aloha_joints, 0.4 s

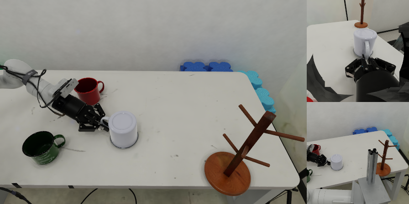R joints 36 28 131 -88 -185 66 83, 435 77 32, -2 -89 -45, -100 2 1, 14. Camera 74 -220 637, 65 21 -73, 31 -95 1
[0.620, 0.495, 2.281, -1.544, -3.235, 1.144, 1.443, 0.16]

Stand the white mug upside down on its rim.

[0.584, 0.492, 2.291, -1.528, -3.219, 1.158, 1.417, 0.00]
